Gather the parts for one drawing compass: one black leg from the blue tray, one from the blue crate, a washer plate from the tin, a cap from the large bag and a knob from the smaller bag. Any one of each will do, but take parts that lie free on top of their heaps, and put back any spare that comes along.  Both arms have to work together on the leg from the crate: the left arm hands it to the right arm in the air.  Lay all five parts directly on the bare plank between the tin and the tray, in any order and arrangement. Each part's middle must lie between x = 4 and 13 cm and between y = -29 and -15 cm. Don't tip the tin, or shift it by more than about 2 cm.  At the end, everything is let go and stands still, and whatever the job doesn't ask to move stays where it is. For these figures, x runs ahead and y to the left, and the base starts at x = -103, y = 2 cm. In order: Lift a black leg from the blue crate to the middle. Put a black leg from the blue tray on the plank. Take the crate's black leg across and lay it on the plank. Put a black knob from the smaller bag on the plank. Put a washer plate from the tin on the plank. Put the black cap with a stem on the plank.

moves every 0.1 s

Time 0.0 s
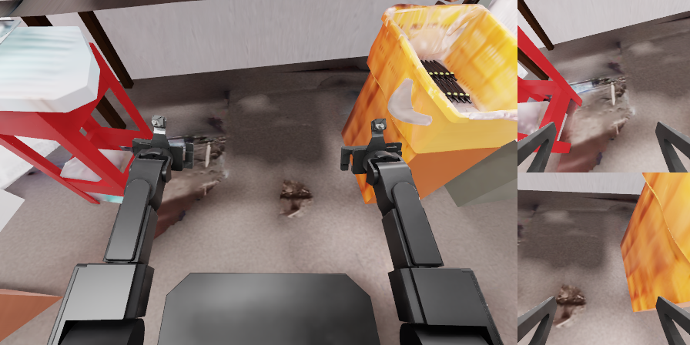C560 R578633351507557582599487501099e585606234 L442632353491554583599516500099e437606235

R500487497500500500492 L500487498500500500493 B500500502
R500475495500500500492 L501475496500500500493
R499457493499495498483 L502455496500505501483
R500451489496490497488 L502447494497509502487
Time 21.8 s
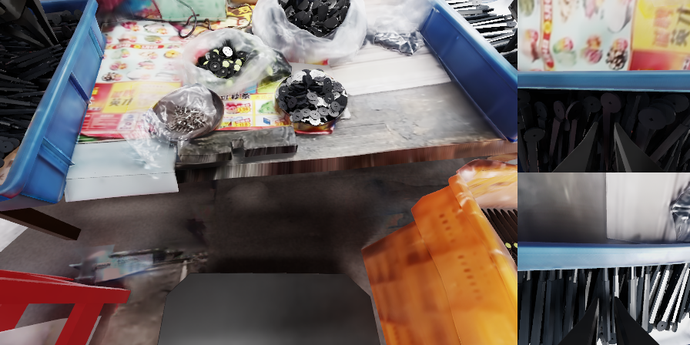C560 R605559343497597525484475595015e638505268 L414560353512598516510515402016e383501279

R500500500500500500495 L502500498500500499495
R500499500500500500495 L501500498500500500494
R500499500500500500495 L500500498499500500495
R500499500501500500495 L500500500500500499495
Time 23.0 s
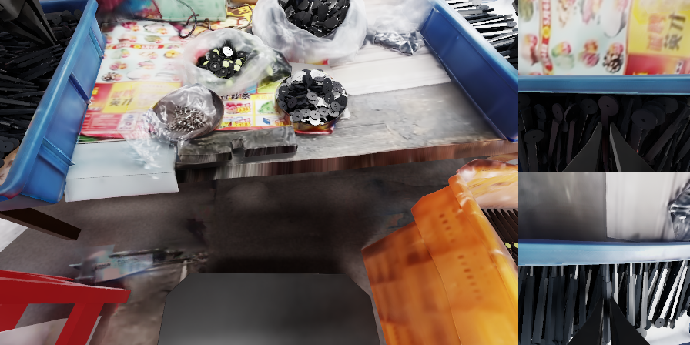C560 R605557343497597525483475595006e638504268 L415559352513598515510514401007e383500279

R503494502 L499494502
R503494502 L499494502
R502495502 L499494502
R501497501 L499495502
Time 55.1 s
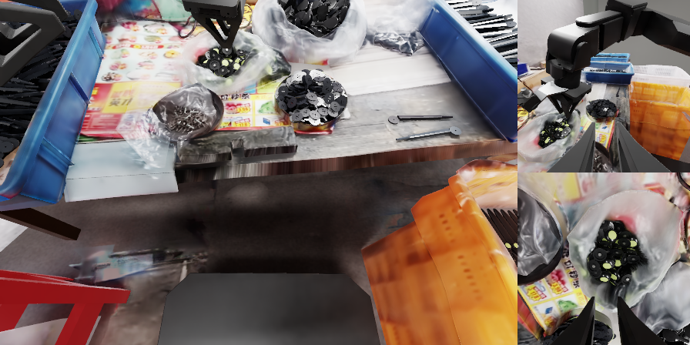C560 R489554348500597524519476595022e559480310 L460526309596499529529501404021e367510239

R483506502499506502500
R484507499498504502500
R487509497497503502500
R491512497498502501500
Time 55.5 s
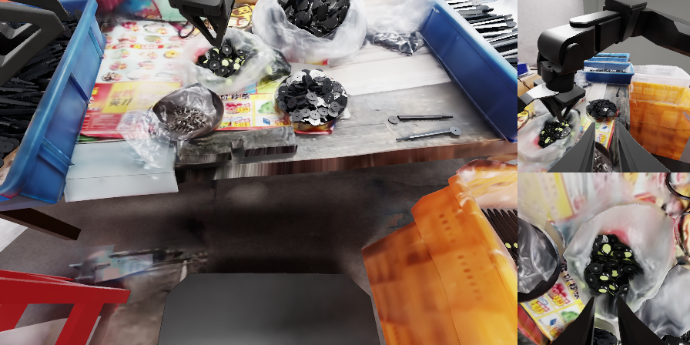C560 R486554349500597524525477594022e555481311 L460526309596499529529501404021e367510239

R493513497e491504501
R493514497e491504501
R495513498498500499500
R495511499
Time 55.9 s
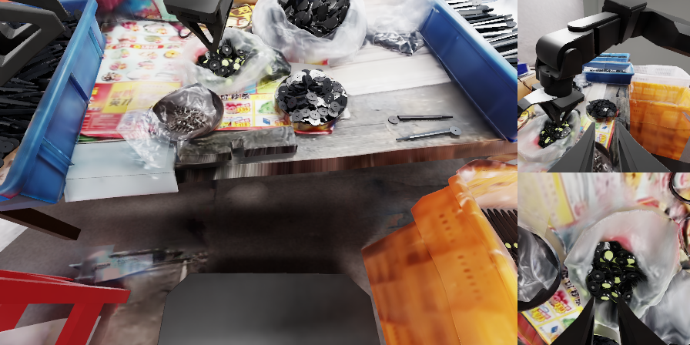C560 R484557350499597524527477594022e553481311 L460526309596499529529501404021e367510239

R496511498
R496510496
R496508496
R496508496
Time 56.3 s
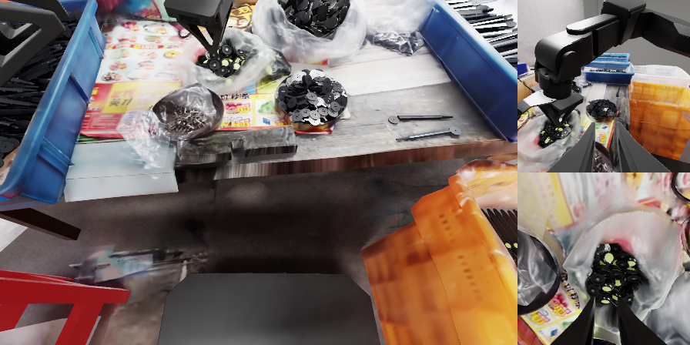C560 R483558349499597523527478594022e552482311 L460526309596499529529501404021e367510239

R497506497
R499503498
hold
hold
R499503499501500501500
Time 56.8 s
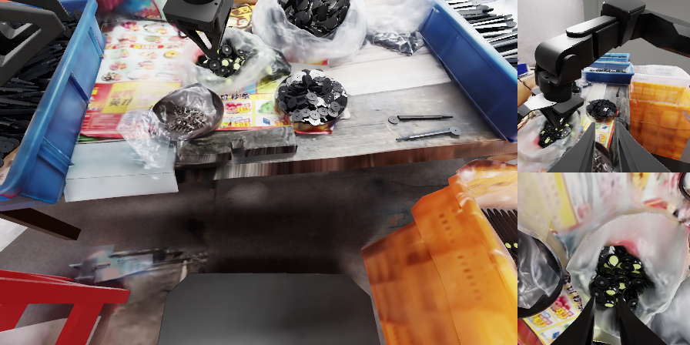C560 R483559349499597523527479594022e552483312 L460526309596499529529501404021e367510239

R498506499501500502500
R500507497
R501508497501499501500
R500507499
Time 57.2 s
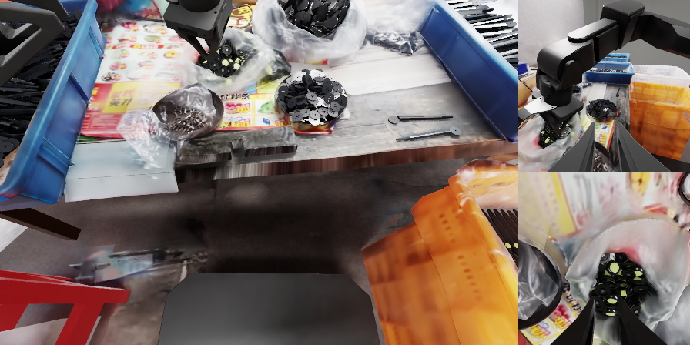C560 R482561349496597524528478593022e552485312 L460526309596499529529501404021e367510239

R501508498501500501500
R501508500
R502508498
R502507499e504510504
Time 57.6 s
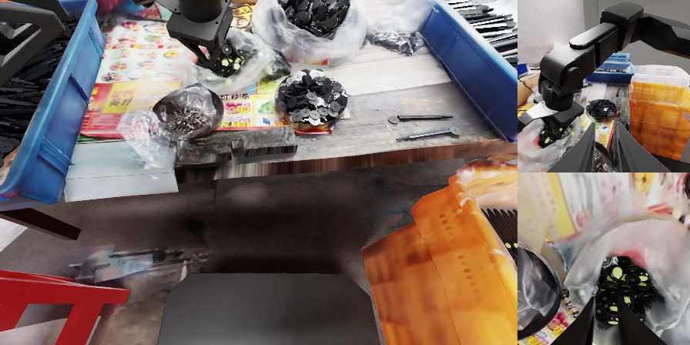C560 R482564350496597526528476593022e551486313 L460526309596499529529501404021e367510239

R502507500e504511504
R499508498
R501502501
R501501501
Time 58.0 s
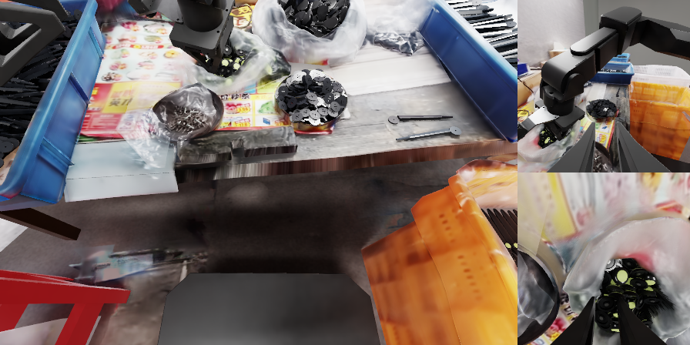C560 R482567349496597525527477593022e552489314 L460526309596499529529501404021e367510239

hold
R500500500
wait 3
R500500501
R499500502
R500500502500500500495
R501500502500500499495
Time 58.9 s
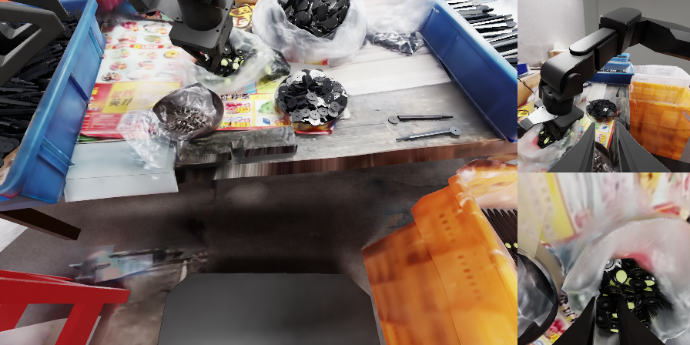C560 R481567350496597525528477593019e552489314 L460526309596499529529501404021e367510239

R501499500500500499494
R500499500500500500494
R500499500500500500494
R500499500500500500495
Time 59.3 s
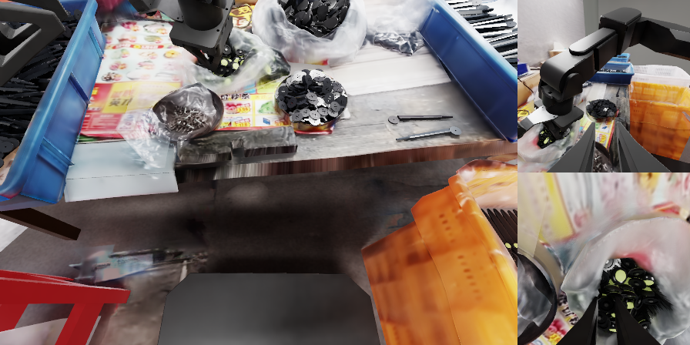C560 R482567350496597525528477593016e552489314 L460526309596499529529501404021e367510239

R500499500500500500507
R500494500
R500489500
R500490501
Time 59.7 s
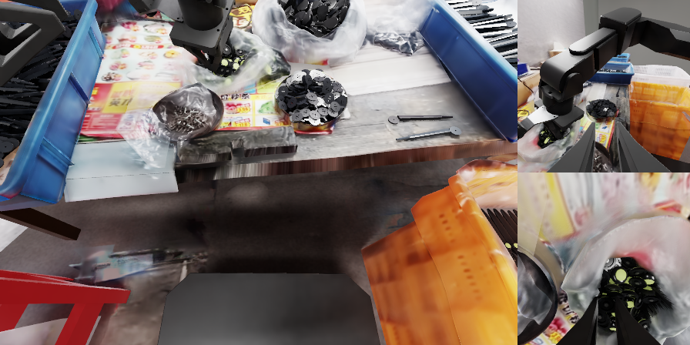C560 R482567350497597525527477593016e552489314 L460526309596499529529501404021e367510239

R499491501
R499491502
R499491502
R499491502
R499491502
R499492502
R499494501
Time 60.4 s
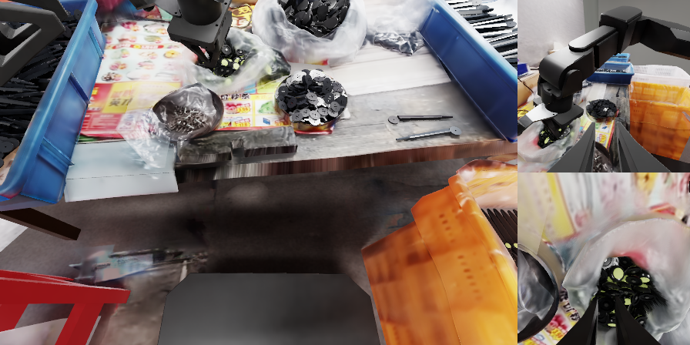C560 R481565350496597525527477593016e552488314 L460526309596499529529501404021e367510239

R500498501
hold
hold
R501488500
R502477499
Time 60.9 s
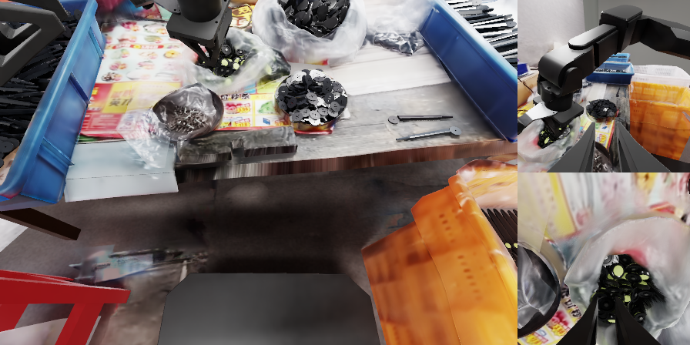C560 R482564349497597524527477593016e552488313 L460526309596499529529501404021e367510239

R513473495500501501500
R525478490499502501500
R526488488498502499500
R525496484498501499500
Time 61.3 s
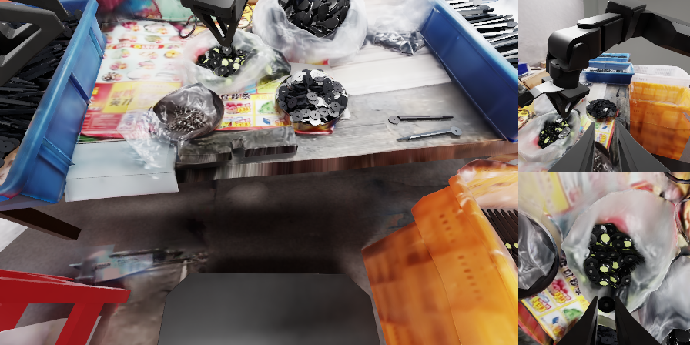C560 R490554348497597524532478592016e561481311 L460526309596499529529501404021e367510239

R528500481497501500500
R535502478496502499500
R525501487
R522502484498500499500
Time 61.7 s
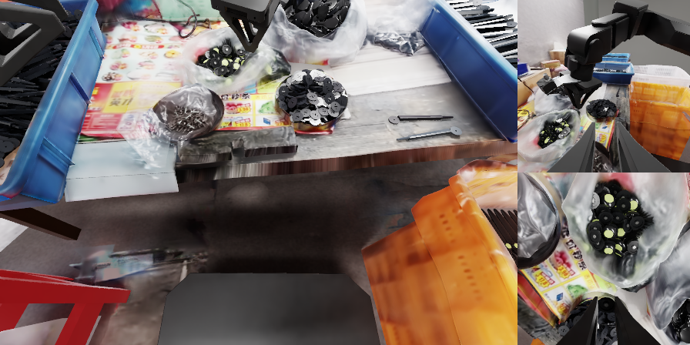C560 R500554342498598521535481592016e572479308 L460526309596499529529501404021e367510239

R527504481497501499500
R537503480496502499500e531492489
R527502487497502499500e520491491
R525503486498502498500
